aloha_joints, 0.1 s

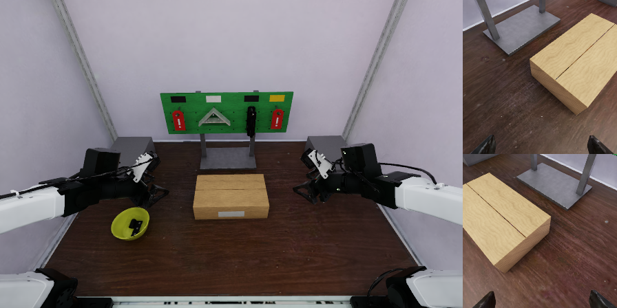R joints 20 68 39 -9 -21 -15, 305 -227 164, 56 58 -58, 71 -70 -1, 80. L joints -22 65 36 -8 18 13, 297 227 162, 59 -57 -58, -69 -72 0, 79. Camera -162 2 664, 77 0 -63, 0 -100 0
[-0.378, 1.143, 0.629, -0.134, 0.312, 0.227, 0.84, 0.354, 1.186, 0.673, -0.150, -0.366, -0.262, 0.85]

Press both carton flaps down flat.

done
